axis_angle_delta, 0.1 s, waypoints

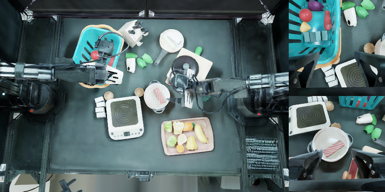R 30 -97 110, 10 73 -68, 99 -11 3, 63. L 70 149 190, 34 -7 -94, -22 -98 -1, 62. Camera -198 -1 1051, 21 1 -98, 2 -100 0

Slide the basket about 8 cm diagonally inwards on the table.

done
